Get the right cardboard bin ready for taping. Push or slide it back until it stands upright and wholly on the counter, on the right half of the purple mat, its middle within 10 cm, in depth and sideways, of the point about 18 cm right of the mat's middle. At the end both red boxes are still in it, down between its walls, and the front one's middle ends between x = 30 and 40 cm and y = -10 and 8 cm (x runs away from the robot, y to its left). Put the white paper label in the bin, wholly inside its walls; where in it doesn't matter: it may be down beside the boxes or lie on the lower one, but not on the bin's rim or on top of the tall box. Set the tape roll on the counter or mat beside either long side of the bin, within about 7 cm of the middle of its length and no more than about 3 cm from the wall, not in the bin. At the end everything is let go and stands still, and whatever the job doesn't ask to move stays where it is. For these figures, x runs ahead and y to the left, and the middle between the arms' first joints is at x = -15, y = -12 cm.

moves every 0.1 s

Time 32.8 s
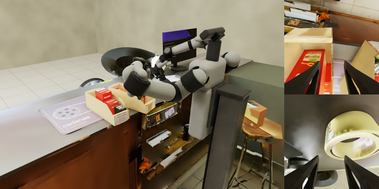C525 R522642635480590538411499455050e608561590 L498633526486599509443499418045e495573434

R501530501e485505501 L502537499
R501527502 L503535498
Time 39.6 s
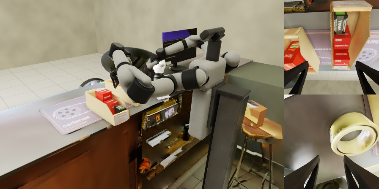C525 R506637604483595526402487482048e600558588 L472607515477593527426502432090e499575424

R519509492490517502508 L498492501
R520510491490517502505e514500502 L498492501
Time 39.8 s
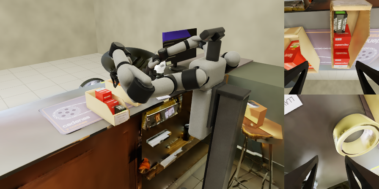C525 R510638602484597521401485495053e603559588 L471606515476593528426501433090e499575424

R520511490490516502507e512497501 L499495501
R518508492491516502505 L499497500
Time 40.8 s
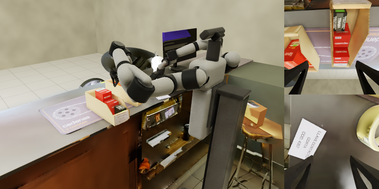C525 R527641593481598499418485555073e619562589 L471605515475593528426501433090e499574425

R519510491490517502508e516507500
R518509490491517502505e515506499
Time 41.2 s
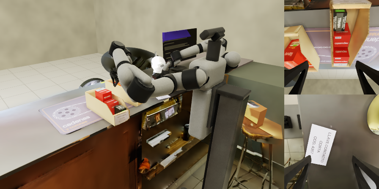C525 R533643589476597491433490574081e625566589 L471605515475593528426501433090e499574425

R510505496494510501500
R511508495495508500505
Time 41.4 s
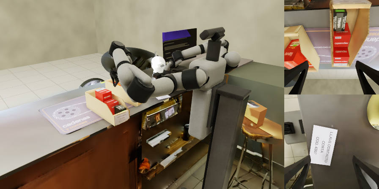C525 R535644588474596489438492578083e628568588 L471605515475593528426501433090e499574425

R511507495495509500505
R511507494495509501500e509504499
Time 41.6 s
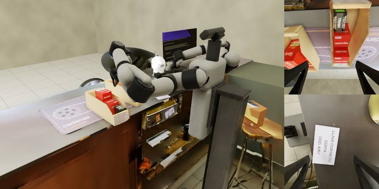C525 R536644587473596488442494582086e630569588 L471605515475593528426501433090e499574425

R509507496496507501500e507502499
R505504498498504500500
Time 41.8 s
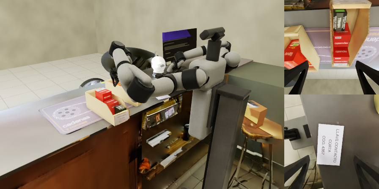C525 R539646586473595486447497585086e631570588 L471605515475593528426501433090e499574425

R503501500498504501500
R507503498497506500500
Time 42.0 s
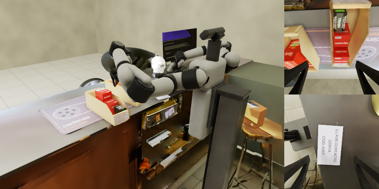C525 R539645586471595485449498586086e632570587 L471605515475593528426501433090e499574425

R508504497497507500500
R506504497498505500500
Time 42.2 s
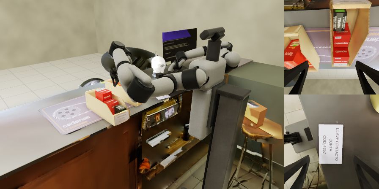C525 R540645586470594485452499588086e634571587 L471605515475593528426501433090e499574425

R504505499
R503506499
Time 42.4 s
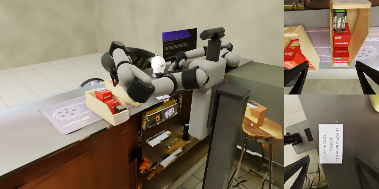C525 R540645585469594485454499589086e634572587 L471605515475593528426501433090e499574425

R503505499
R503505499
R502505499
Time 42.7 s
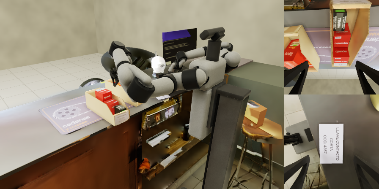C525 R540645585469594485454499589086e634572587 L471605515475593528426501433090e499574425

R502504499
R502503499
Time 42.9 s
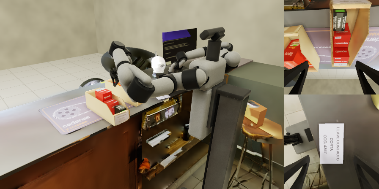C525 R540646585470594485454499589086e634572587 L471605515475593528426501433090e499574425

R501501500
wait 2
R499512500
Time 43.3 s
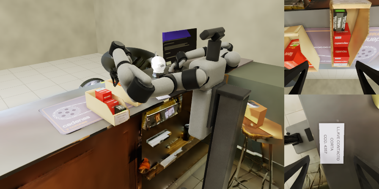C525 R540646585470594485454499589086e634572587 L471605515475593528426501433090e499574425

R497523499500499500500
R499525498499499500491
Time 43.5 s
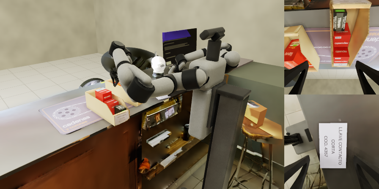C525 R540651584470594484454500589084e633574588 L471605515475593528426501433090e499574425

R499519501500499500491
R498510503500500500493e493493503
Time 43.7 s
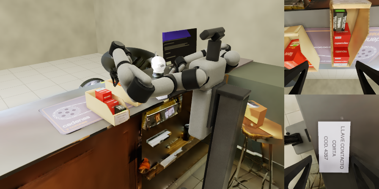C525 R540654584470594484454501589076e632574588 L471605515475593528426501433090e499574425

R499506502e493489503
R499503502501499500489
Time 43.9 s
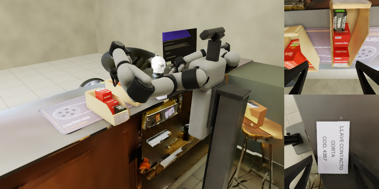C525 R540655585470594484454501589072e631572588 L471605515475593528426501433090e499574425

R499504502501499500490
R500504500500500500484
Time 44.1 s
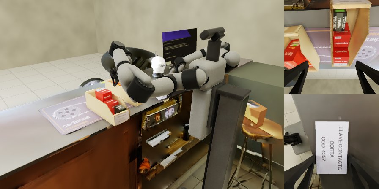C525 R540655585470594484454500589063e631572588 L471605515475593528426501433090e499574425

R501505499500500500489
R502495500500500500495e500490500
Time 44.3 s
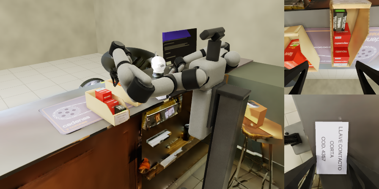C525 R540655585470594484453500589058e631572588 L471605515475593528426501433090e499574425

R501487500e501488499
R496477502
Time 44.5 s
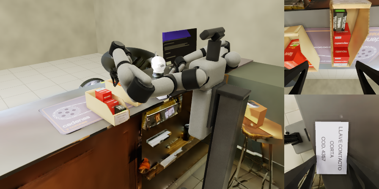C525 R541653584471594484454501589058e631569588 L471605515475593528426501433090e499574425

R488468505
R484465508501500501506
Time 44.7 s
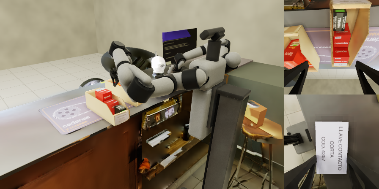C525 R538647585470594484454501589058e630566588 L471605515475593528426501433090e499574425

R484466510
R490479506
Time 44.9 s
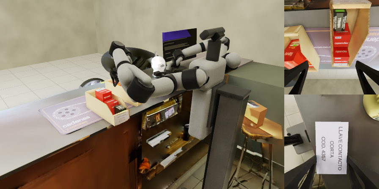C525 R536642587470594485454500589058e628563588 L471605515475593528426501433090e499574425

R496491503
R499498500
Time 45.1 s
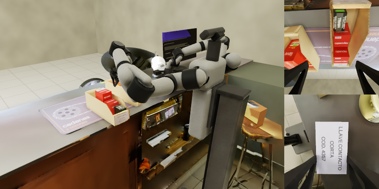C525 R535640587470594485454499589058e628562588 L471605515475593528426501433090e499574425

hold
hold
R499498500
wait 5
R498497499503496500500
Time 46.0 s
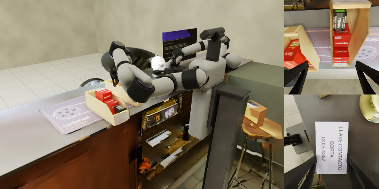C525 R535640587470594485453500589058e627562588 L471605515475593528426501433090e499574425

R495494497506492500500
R491489496511487500500
